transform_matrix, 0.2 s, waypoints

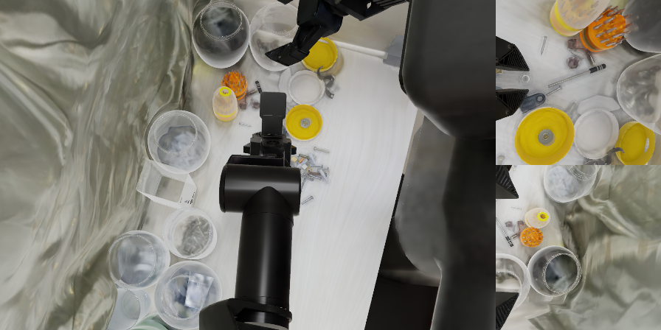R 267 -240 268, 56 5 -83, 14 -99 3, 103. L 221 -111 35, 12 -45 -88, -97 -26 0, 23. Camera 183 169 1049, 6 -20 -98, -96 -29 0
right matrix: 0.819 0.136 0.558 0.267 0.130 -0.990 0.051 -0.240 0.559 0.031 -0.829 0.268; gripper: 0.103
left matrix: 0.233 -0.965 0.120 0.221 -0.852 -0.262 -0.454 -0.111 0.470 0.004 -0.883 0.035; gripper: 0.023

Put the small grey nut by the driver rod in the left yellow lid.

left matrix: 0.231 -0.966 0.120 0.225 -0.853 -0.260 -0.454 -0.120 0.469 0.003 -0.883 0.032; gripper: 0.021
